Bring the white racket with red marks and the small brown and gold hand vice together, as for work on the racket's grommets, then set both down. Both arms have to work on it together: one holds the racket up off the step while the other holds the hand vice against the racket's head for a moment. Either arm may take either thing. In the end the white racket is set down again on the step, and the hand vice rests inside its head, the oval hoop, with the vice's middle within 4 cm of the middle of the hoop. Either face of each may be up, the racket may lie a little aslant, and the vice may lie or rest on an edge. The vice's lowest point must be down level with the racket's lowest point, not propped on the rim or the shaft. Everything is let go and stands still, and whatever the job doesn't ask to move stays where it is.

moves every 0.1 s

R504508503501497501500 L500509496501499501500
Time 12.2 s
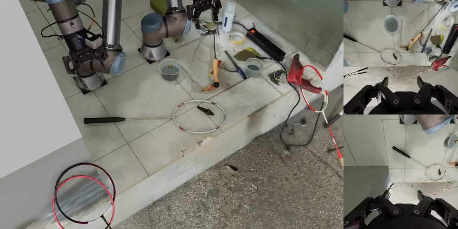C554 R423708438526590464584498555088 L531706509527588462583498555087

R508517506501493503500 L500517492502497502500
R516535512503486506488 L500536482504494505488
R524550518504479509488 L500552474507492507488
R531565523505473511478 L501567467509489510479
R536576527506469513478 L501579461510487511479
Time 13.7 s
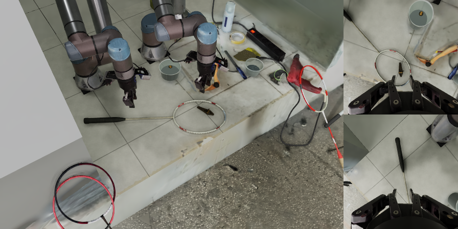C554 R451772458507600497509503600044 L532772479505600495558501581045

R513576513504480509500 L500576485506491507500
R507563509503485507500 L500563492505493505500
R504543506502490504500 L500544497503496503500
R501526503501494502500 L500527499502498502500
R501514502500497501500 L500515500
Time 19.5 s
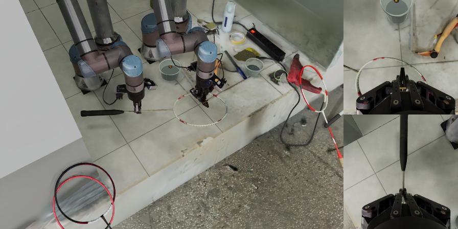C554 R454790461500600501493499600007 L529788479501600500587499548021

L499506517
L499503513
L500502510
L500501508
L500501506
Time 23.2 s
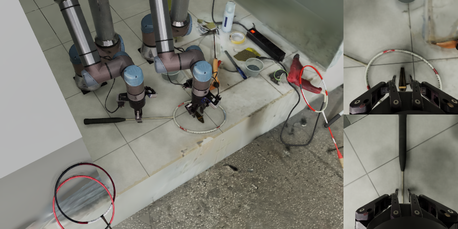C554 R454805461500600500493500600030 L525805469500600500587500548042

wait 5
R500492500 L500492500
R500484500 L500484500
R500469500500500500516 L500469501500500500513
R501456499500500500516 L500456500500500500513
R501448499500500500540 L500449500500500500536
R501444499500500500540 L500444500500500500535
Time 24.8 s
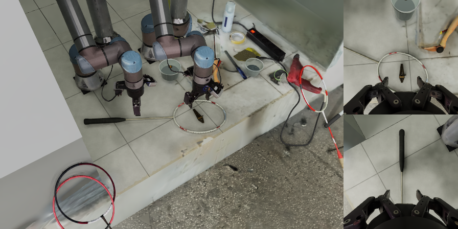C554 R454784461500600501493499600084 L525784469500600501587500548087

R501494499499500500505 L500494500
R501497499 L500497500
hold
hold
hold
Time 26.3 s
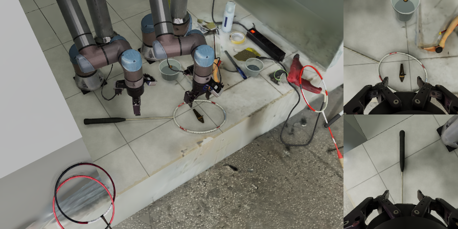C554 R454783461500600500493500600087 L525783469500600500587500548087

hold
hold
hold
hold
hold
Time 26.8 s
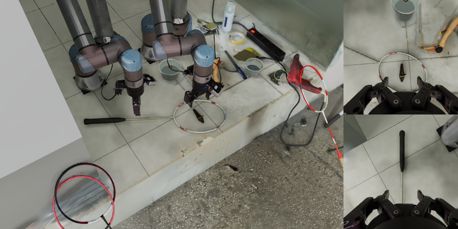C554 R454783461500600500493500600087 L525783469500600500587500548087

hold
hold
hold
hold
hold
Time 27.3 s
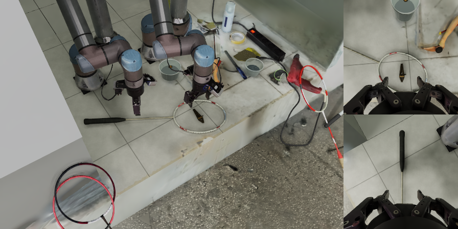C554 R454783461500600500493500600087 L525783469500600500587500548087

done
